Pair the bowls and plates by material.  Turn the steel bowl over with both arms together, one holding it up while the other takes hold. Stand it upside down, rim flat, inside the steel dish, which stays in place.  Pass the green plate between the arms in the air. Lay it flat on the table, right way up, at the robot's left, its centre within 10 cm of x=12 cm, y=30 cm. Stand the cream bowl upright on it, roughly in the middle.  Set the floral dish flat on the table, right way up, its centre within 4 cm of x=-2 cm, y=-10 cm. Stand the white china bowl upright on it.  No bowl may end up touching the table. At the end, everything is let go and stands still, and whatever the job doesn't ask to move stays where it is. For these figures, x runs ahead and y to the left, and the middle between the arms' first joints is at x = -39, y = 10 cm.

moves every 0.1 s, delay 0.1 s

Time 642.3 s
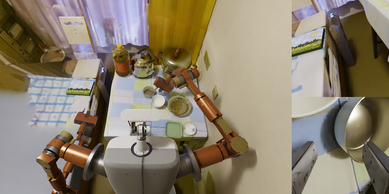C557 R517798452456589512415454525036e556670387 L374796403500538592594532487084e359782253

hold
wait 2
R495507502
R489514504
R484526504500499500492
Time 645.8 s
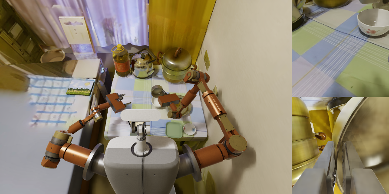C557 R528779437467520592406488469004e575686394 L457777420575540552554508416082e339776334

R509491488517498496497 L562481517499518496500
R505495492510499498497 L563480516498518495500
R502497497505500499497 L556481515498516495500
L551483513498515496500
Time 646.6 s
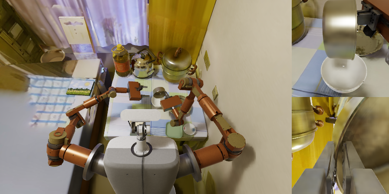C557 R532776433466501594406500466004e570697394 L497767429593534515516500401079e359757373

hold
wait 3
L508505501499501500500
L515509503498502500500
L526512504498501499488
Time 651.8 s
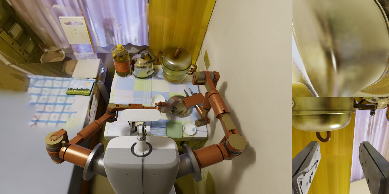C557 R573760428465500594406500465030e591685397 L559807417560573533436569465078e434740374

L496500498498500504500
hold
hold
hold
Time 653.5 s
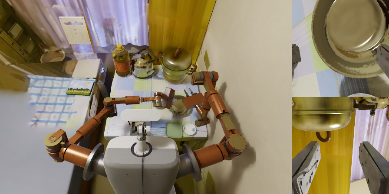C557 R573760428465500594406500465030e589685397 L550787419551581529474547416061e430732381

L493492506481475493500
L493492506482475494500e500494503
L493492507482475494493e500493503
L493491507482475493493
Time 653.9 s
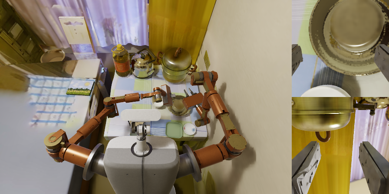C557 R573760428465500594406500465030e588685397 L547784421549584525513521403057e430731381

L493492507481475493495
L493492507481475493500
R497504495497502499500 L493492507482475493500
R493507491494504497500 L494492506482475493500
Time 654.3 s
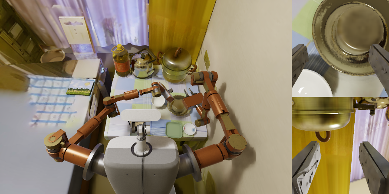C557 R573761428466501594406500466030e587685396 L544780424549585519550491414049e430731381

R485519491489506494500e481490497 L493492507481475493494
R480529492485508492500e476488495 L492492507481475494494e494495505
R468537487481511489500 L493492507482475494495e493495505
R461541483477514487500 L493491508482475493500
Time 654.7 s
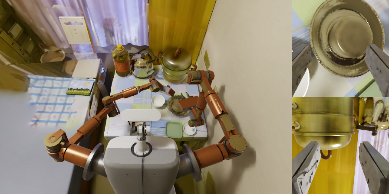C557 R567771424478522595403505476030e580681395 L542777426551585514575463445043e429730382

R460531469475515487500 L493492507482475493500
R464520458475516487500 L492492507482475493500
R476511450477514488500 L493493506483477494494
R486505447479513490500 L494494506485480495494
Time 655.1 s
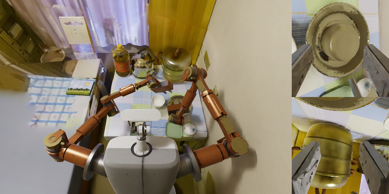C557 R551783409506557582402519494030e567671390 L539773430555583511584446489038e426731383

R485511455480513489500 L496495504490486496500
R477519464480512489500e482503494 L497497503494492497500
R472525464477514489500 L499499502497496499500e495495504
R471527462475516487500 Le496493504
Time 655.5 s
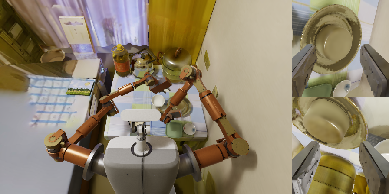C557 R544789392531576558407535504030e559670387 L537772431557582510581442512035e424731384

R470528460475516487495
R470529459475515487495
R472526462477514488500
R475524465479513489500
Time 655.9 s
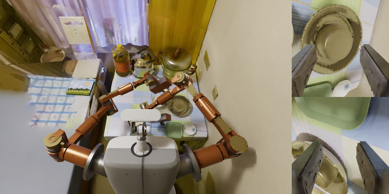C557 R531800376555581518417555508026e551686386 L537772431557582509581442513035e423730385

R483517475485509492500e489548493
R489511484491506495500e496536495
R495505493496503498500 Le496495503
R499501498 Le496495503
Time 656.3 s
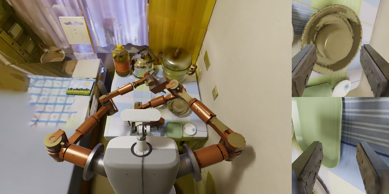C557 R524807367564577495424564506026e546703384 L537772431557582509581442513035e423730385

hold
hold
hold
R505506500
R510512501500502500500
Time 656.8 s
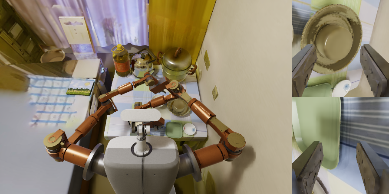C557 R525807367564577495424564506026e547705384 L537772431557582509581442513035e423729386

R515518502500504500492
R519522503500505500492
R515517501500504500493e516519505
R509511500500502499495e512516503
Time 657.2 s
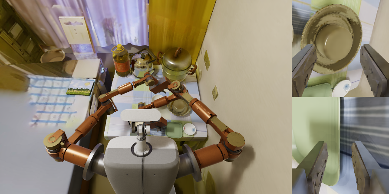C557 R531814367564577491424564510017e551709385 L537772431557582509581442513035e423729386

R505507499499500500492
R504506499500500500493
R504504499500500500494
R503504499
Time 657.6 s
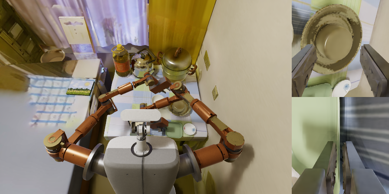C557 R533817367564576491424565511003e554713386 L537772431557582509581442513035e423729386

R501502500
Re504505501
Re504506500
hold
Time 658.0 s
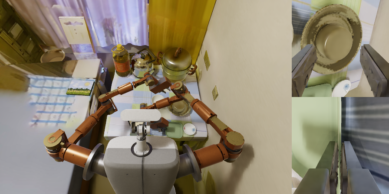C557 R533817367564576490425565511001e555714386 L537772431557582509581442513035e422729386

hold
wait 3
R494498497 L496501495500504499500
R487495493 L491501492500508499500
R485489495500494500500 L481504484499516498500
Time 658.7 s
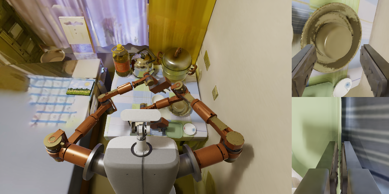C557 R533816366564576491424565511001e554713386 L536771430558581508581442509035e421730386

R484483498500488500500 L474505476499523497500
R489477508500479500500 L467506471499527497494
R494473516500472500500e492478500 L464506468499530497494
R495470520501469500500e496474501 L465506471498528497500
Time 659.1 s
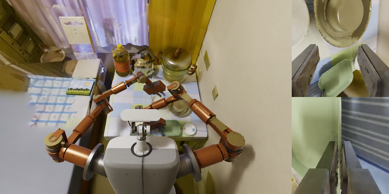C557 R527809367564576505424564492001e548708384 L525773420560579485576439480030e411734388

R494470520500467500500 L469505473498525497500
R494468522501466500500 L479503481499517498500
R495468521501467501500 L487503489499510499500
R495471519500470500500 L494501495500505500500
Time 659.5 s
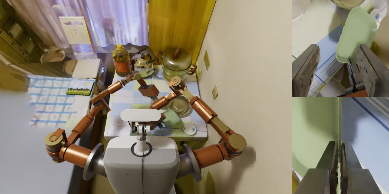C557 R525796375554577535436564457001e547695385 L513775410554577466564436458029e406736388

R496473519501472500500e512471504 L498500499
R497481513501480500500e513483505
R498489507500489500500
R498495503500495500500
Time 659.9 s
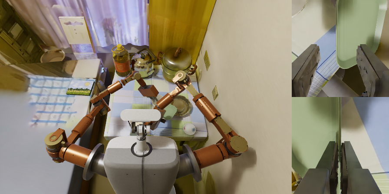C557 R524787382539577551455564438001e550684386 L513775409554577464563436456029e406736388

R499498501
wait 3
L502507498
L505513496499499501500
L510521492499499501490
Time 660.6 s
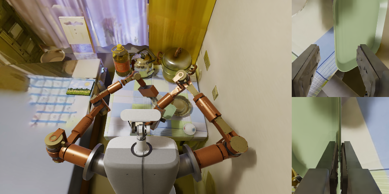C557 R523786382537577552457564437001e551682386 L513776409554576464563436457029e407737387

L515527488500500501490
L514523489500500500494
L511516492
L505508496500500500483
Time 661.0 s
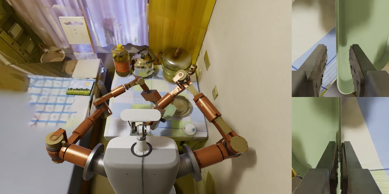C557 R523786382537577553457564437001e551682386 L518786404553577464564436458016e410741385

L502502499500500500484
hold
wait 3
R500500500500500500514
R500500500500500500514
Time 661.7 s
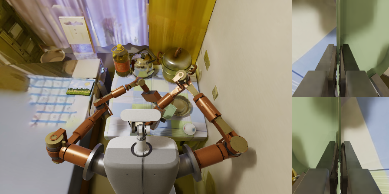C557 R523786382537577553457564436004e551682386 L519787404553577464564436458001e411742384

R497493495500500500510
R494487491e500500500
R495483484500501501509e498500499
R498481477500501501508
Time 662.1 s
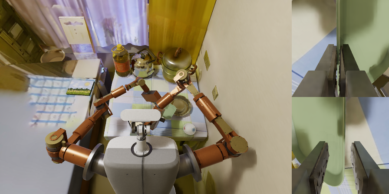C557 R521782380537576553457565437020e550682386 L519787404553577464564436458001e410742384

R517498475499503500500 L492501501
R535516477499504500500 L484503503
R548527475499505500500 L466506508
R553531473499506500500 L452507511
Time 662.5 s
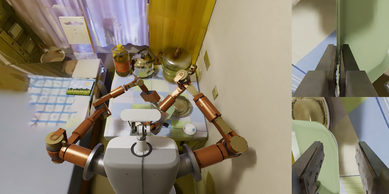C557 R531784370539577551453564439025e551685386 L514788405553577464564436457001e406743384

R555533472499506500500 L440509515
R556532472499506500500 L435510515
R551530474499506500500 L433511516
R547528476499506500500 L433510515500500500500e457513490
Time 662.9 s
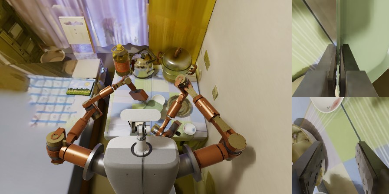C557 R553797358543577546447563443025e556698389 L489792412553577465564436457001e387747384

R533520483499504500500 L433510515e460512489
R520512489 L434511514
R509505495 L433511515500500499500
R503502498 L434512515
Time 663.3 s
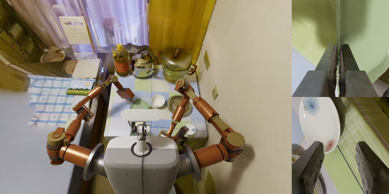C557 R565804352545578544444562445025e560708389 L462796418553577465563436456001e370751381

L441522514
L449530512
L466536507e496512490
L482537503e506514492
